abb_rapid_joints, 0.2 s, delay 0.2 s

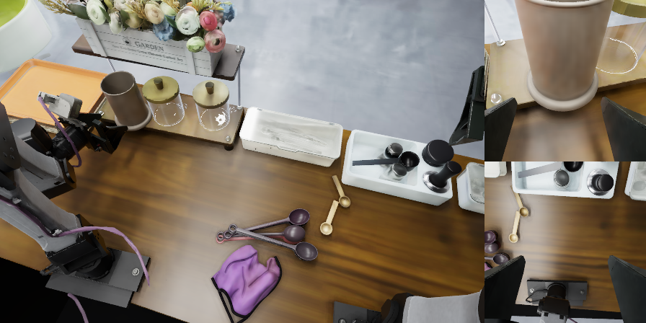R joints -11 85 111 -88 -6 -10, 272 -349 312, 47 2 -88, 2 -100 -1, 87. L joints 41 96 16 71 57 6, 327 412 91, 96 -27 -9, -27 -96 2, 87. Camera -74 -32 694, 51 11 -85, 22 -98 0
T_ROB_R: MoveAbsJ [-10.7,85.4,111.3,-88.4,-6.1,-9.7], vmax, fine, tool0;
T_ROB_R: g_MoveTo 87.0;
T_ROB_L: MoveAbsJ [41.3,96.1,16.0,71.2,56.6,6.2], vmax, fine, tool0;
T_ROB_L: g_MoveTo 87.0;

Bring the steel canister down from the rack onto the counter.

T_ROB_L: MoveAbsJ [37.0,98.1,17.9,72.6,52.4,5.1], vmax, fine, tool0;
